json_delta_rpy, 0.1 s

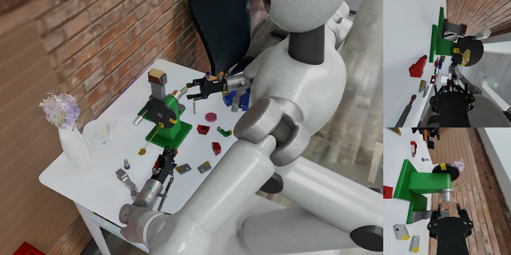R 378 -124 156, 72 70 0, -1 1 100, 50. L 320 119 87, 11 -99 -2, 25 0 97, 5. Camera -76 710 983, 32 -60 -73, -88 -47 0

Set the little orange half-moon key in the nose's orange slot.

{"right": {"grip": 0.66}, "left": {"grip": 0.00}}
